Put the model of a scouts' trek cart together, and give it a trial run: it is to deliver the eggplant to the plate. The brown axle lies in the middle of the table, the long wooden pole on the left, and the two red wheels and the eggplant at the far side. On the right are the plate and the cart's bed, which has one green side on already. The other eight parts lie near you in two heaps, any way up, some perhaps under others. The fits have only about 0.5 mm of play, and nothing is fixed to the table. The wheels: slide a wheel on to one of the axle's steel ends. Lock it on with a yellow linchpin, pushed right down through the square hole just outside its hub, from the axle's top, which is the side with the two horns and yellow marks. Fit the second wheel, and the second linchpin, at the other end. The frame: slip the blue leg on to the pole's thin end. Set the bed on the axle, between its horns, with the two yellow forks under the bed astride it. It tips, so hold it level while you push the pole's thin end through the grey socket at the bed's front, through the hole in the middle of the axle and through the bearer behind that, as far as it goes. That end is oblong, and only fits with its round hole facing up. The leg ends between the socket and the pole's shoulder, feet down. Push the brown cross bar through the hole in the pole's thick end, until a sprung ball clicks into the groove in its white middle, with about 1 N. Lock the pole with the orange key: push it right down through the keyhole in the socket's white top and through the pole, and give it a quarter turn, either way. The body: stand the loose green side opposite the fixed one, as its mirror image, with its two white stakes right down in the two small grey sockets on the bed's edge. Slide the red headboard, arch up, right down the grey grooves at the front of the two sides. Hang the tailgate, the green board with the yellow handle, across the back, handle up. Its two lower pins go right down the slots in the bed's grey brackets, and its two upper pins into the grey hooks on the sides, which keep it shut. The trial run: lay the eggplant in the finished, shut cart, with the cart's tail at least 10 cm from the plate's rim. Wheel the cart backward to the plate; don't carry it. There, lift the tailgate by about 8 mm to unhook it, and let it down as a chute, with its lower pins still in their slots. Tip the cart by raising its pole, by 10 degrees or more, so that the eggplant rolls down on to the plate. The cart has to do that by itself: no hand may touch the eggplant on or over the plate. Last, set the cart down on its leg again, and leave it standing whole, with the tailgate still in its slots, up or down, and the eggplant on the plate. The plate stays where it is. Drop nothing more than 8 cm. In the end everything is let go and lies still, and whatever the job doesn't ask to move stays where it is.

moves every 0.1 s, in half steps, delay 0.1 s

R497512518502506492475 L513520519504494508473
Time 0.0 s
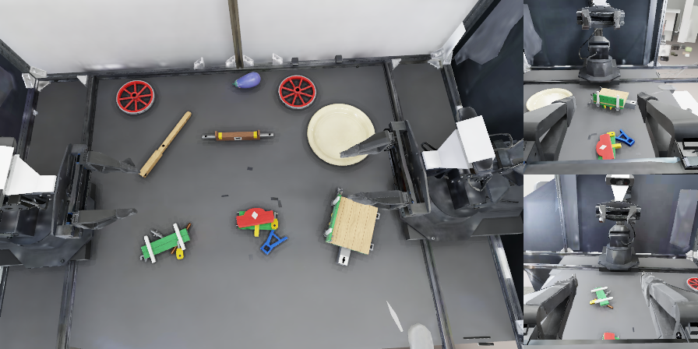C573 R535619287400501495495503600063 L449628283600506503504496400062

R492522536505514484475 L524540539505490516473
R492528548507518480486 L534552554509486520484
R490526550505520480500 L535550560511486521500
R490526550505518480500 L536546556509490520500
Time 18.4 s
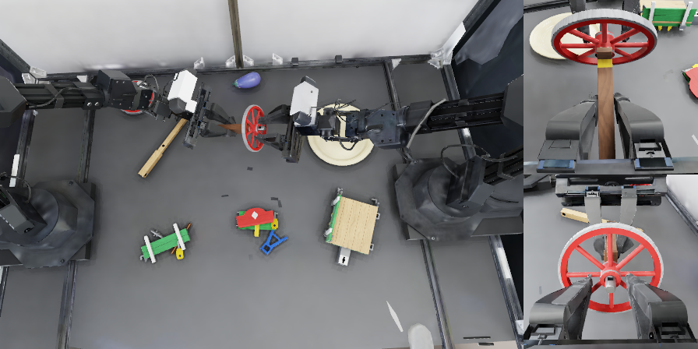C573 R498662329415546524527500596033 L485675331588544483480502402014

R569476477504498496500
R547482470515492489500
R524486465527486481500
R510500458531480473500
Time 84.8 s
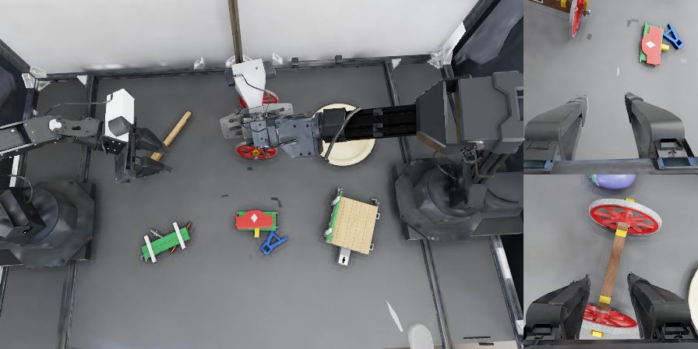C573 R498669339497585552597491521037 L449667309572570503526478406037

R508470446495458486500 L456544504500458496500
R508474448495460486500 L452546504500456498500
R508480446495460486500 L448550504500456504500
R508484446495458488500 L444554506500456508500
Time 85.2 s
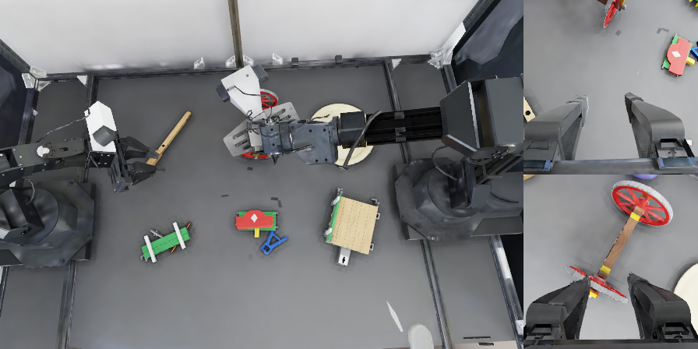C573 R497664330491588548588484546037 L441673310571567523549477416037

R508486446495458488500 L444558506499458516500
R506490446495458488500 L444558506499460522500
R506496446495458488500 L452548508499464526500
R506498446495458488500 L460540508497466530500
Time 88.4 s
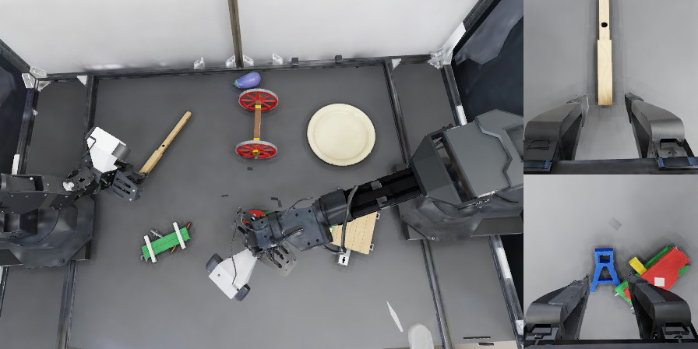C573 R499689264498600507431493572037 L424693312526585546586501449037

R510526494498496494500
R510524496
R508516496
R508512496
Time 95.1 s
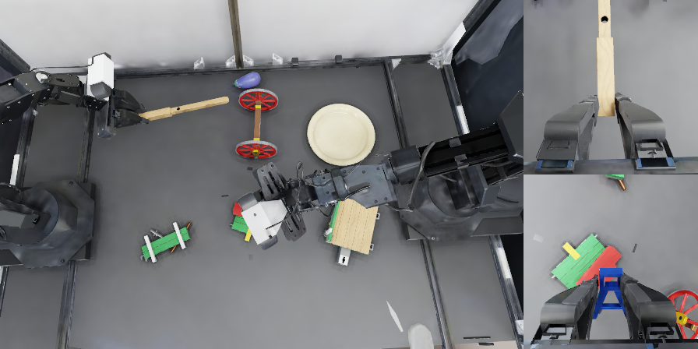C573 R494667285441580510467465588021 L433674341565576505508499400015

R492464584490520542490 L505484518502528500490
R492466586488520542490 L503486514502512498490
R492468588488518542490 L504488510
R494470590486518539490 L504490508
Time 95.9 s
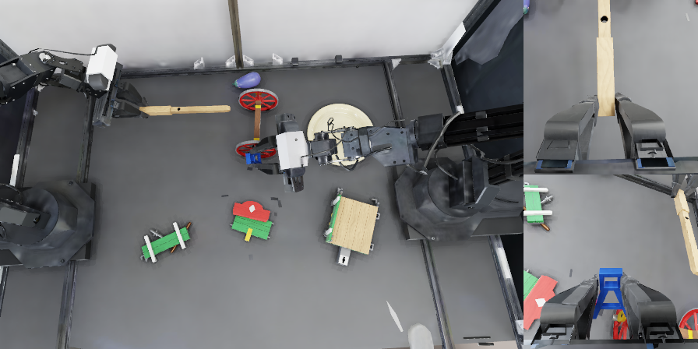C573 R493657308416552513496469595021 L433672343565576497496500400015

R499500570485510521490 L502498504
R497500574481510525490
R497502566483508521490
R497500574483508523490
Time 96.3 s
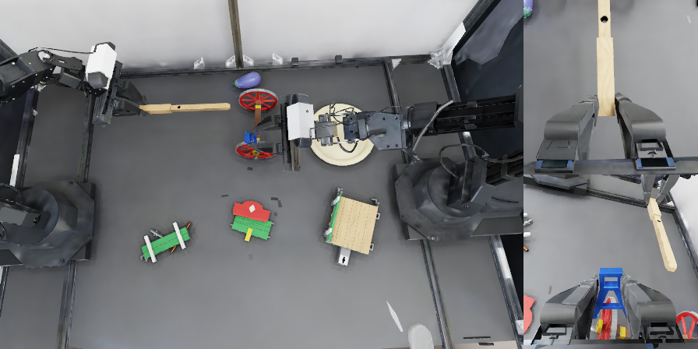C573 R493655322409539514506479597021 L433672343566575498496500400015

R493500574479504525490
R493498572481504525490
R491502572481504523490
R487508561483500519490
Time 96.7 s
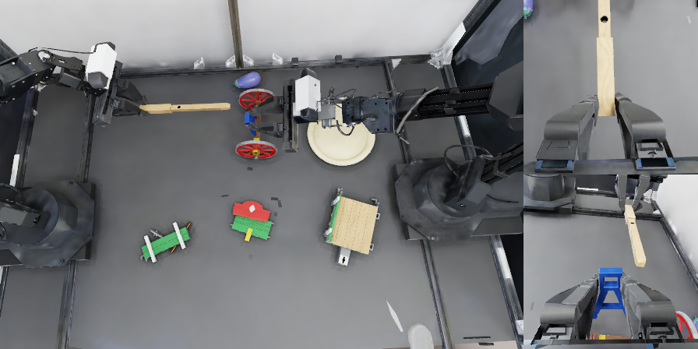C573 R493655331405530512509489599021 L433672343566575498496500400015

R487508558483500517490
R492508552485500515490
R494504538489500512490
R489502524494502506490
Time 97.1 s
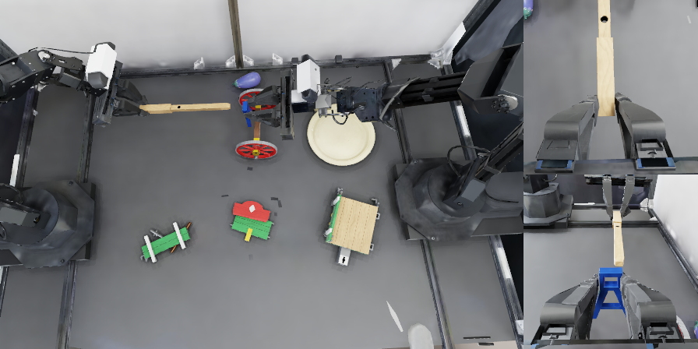C573 R492658339403522508508500600021 L433672343566575498496500400015

R483504515
R479506513
R479506511
R480504507
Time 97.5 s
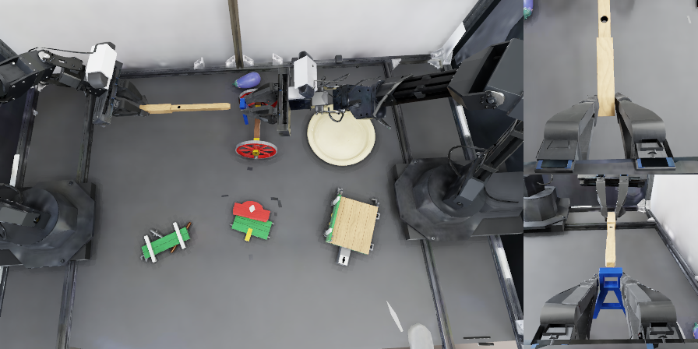C573 R491659341403521509510501600021 L433672343566575498496500400015

R480504505496500502490
R482502505
R486502503
R492500506
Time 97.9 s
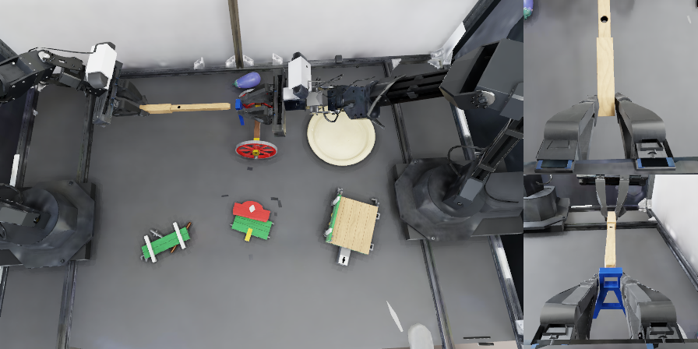C573 R488660341403522509509502600021 L433672343566575498496500400015

R494498504
R494496506
R494496506
R494496506
R496498502
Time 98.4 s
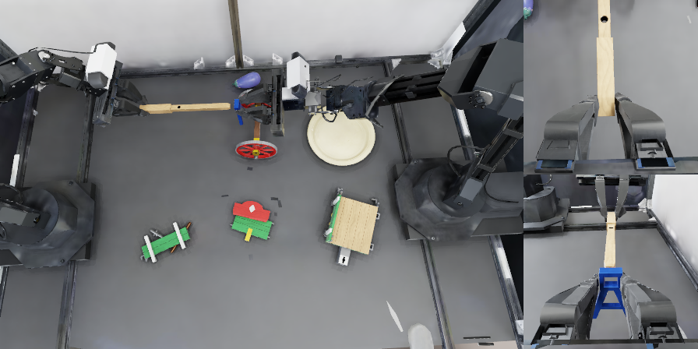C573 R488660341403521509510502600021 L433672343566575498496500400015

hold
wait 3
R494500500500500498490
R488502497498500496490
R490502496
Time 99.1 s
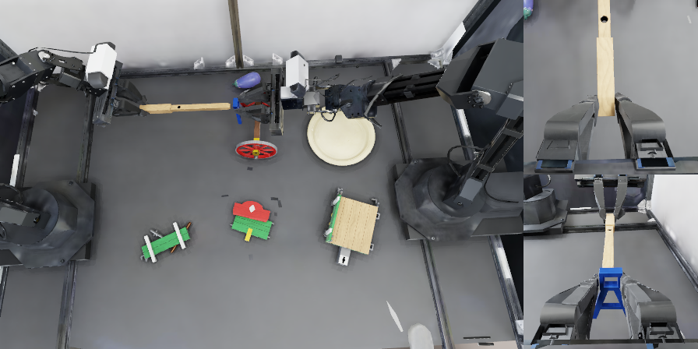C573 R486659342403521509510503599021 L433672343566575498496500400015

R494502494
R498502496
hold
hold
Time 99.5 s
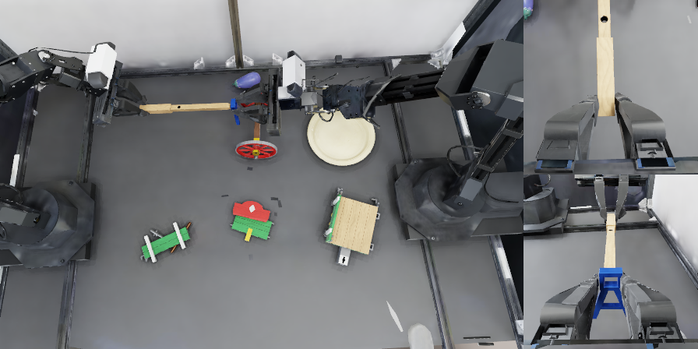C573 R486659341403522509510503599021 L433672343566575498496500400015

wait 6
R496500502
R492500500
R492502500
R492502500
R488502501
R486502503
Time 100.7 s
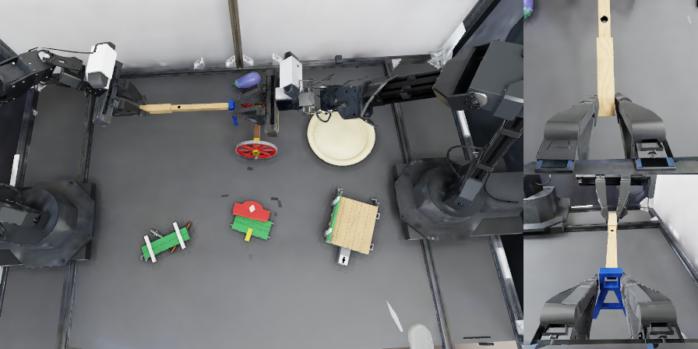C573 R484660341403523509509503600021 L433672343566575498496500400015

R484502501
R486504501
R484502501
R484500501
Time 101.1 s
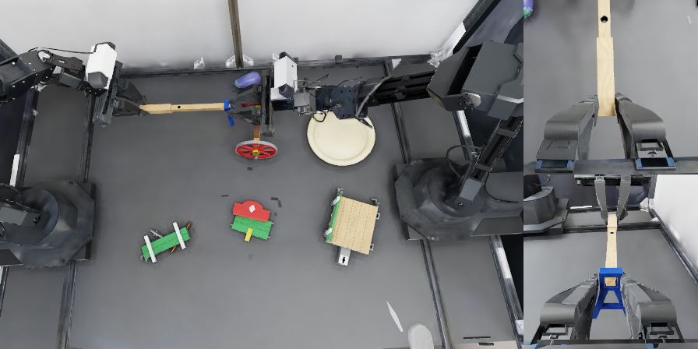C573 R482660341403523509509503600021 L433672343566575498496500400015

R484502501
R484502501
R486502501
R486500501
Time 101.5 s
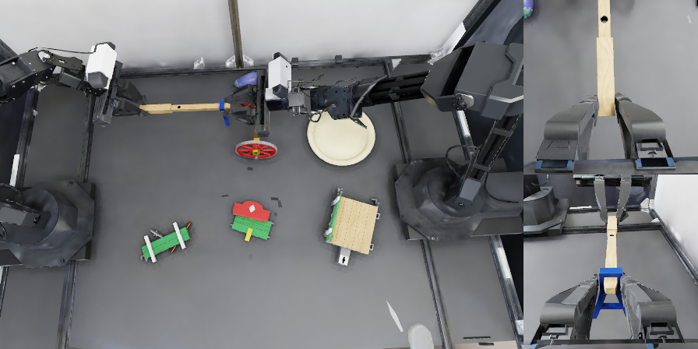C573 R479661341403523509509503600021 L433672343566575498496500400015

R484502501
R486502501
R486502499
R486504501
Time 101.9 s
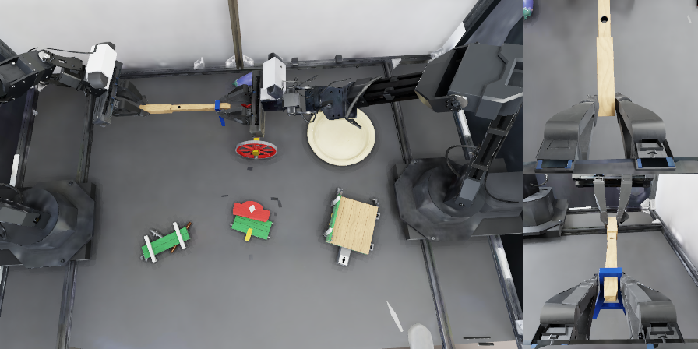C573 R477661341403523509509503600021 L433672343566575498496500400015

R486500503
R486502501
R482500501500498500490
R484502501
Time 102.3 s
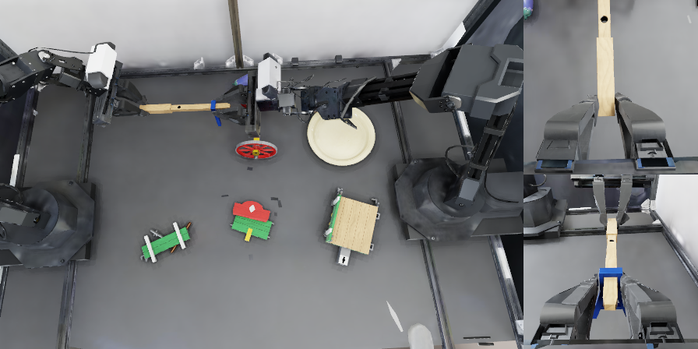C573 R474661342403523508509503600021 L433672343566575498496500400015

R490500502
hold
hold
hold
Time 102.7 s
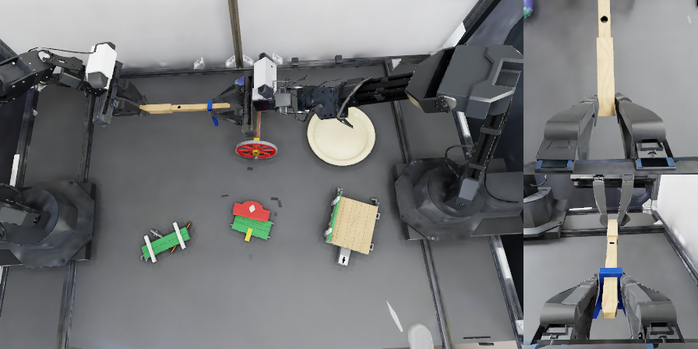C573 R472662342403523508509503600021 L433672343566575498496500400015

hold
hold
R500498500502500500515
R500498500502500500515
R500500500500500500513
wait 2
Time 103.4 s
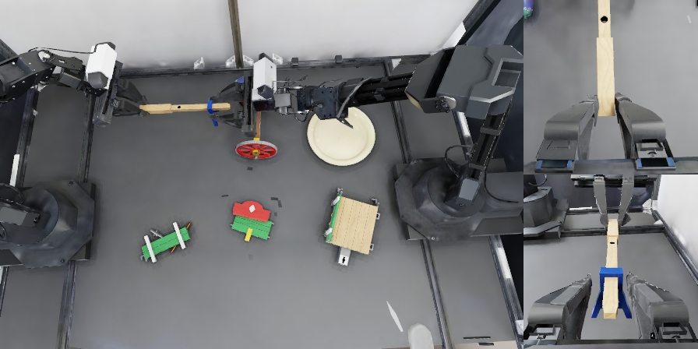C573 R472662342403523508509503600035 L433672343566575498496500400015

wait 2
R530494499
R560488497
R578486495
R583488488504502496500
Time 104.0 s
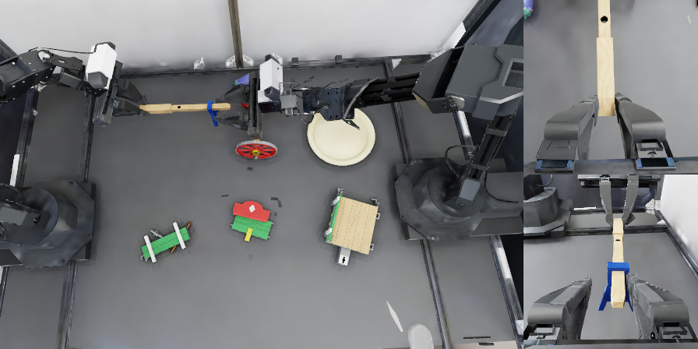C573 R477661340403522506507503600035 L433672343566575498496500400015

R581494472506502492500
R568498461508500490500
R554506446511498486500
R543510432513496485500
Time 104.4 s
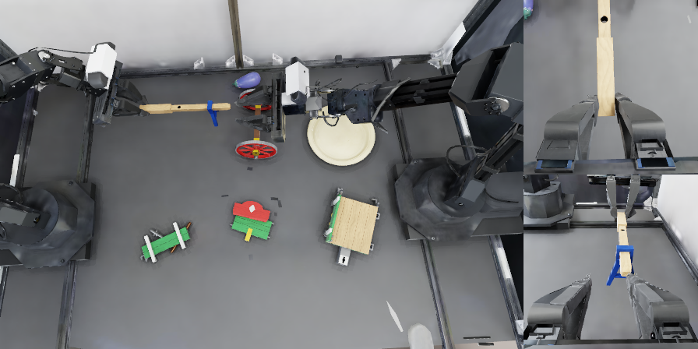C573 R490658335404526509508497600035 L433672343566575498496500400015

R538510416515494483500
R529512439509496486500
R533516441511494486500
R539520440513494483500
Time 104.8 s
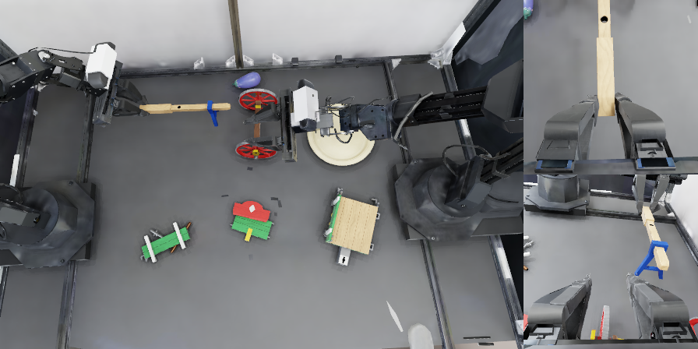C573 R493657323405531507504488599035 L433672343566575498496500400015

R541518424517492481500
R531520439511494484500
R535520441511492484500
R543526440513490483500
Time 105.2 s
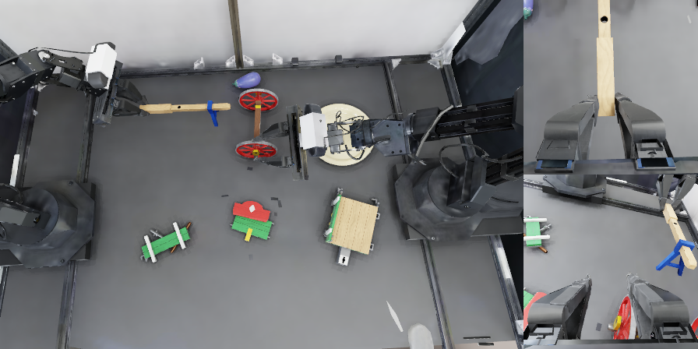C573 R498658311408538506498478597035 L433672343566575498496500400015

R547526430517488479500
R549530424519486477500
R551532426519484477500
R549532434515486479500
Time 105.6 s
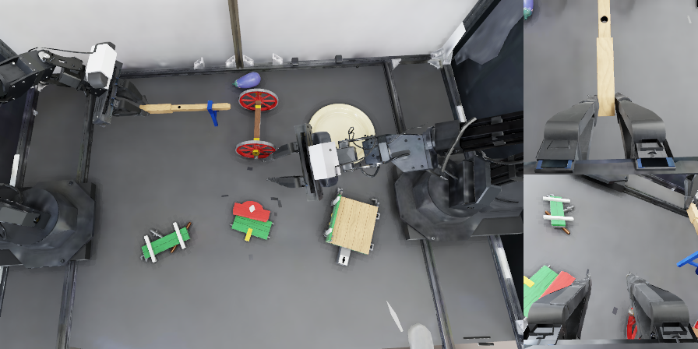C573 R503659300411545504488467594035 L433672344566575498496500400015

R551534438515484477500
R557540438517482473500
R550536448515484477500
R550536446513482477500
